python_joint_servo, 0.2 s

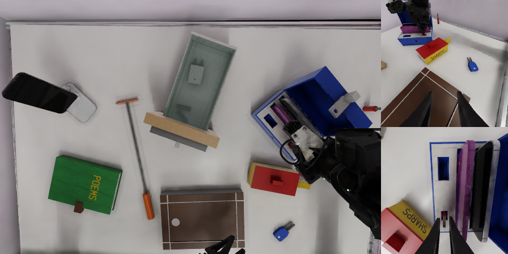R joints 15 121 94 -49 -6 -25, 440 -261 70, 20 17 -97, 65 -76 0, 17. L joints -75 113 66 12 -18 -12, 184 -99 105, 50 -67 -55, -81 -59 -1, 42. Camera 537 8 599, -8 2 -100, 0 -100 -2
right.servo_j([0.261, 2.117, 1.644, -0.856, -0.104, -0.433])
right.gripper.move(0.017)
left.servo_j([-1.311, 1.976, 1.160, 0.205, -0.321, -0.215])
left.gripper.move(0.042)

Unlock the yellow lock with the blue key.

right.servo_j([0.263, 2.110, 1.678, -0.907, -0.102, -0.431])
right.gripper.move(0.022)
left.servo_j([-1.433, 2.206, 1.441, 0.194, -0.537, -0.326])
left.gripper.move(0.049)
